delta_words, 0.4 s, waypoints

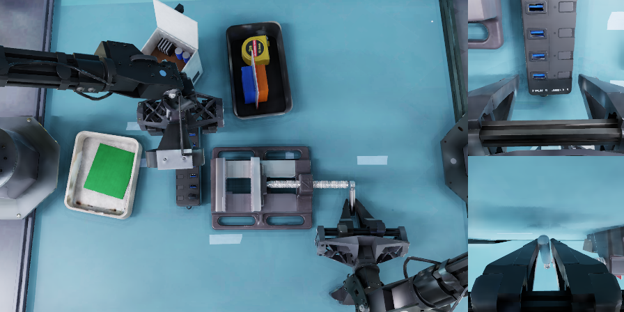R 199 782 71, 2 56 83, -100 1 1, 10. L -116 776 226, 0 100 -8, -100 0 -3, 63. Camera 806, -3 98 22, 100 3 0

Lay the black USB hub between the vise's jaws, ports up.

R close 10 L left 3 down 11 near 4 tipleft 1 close 3
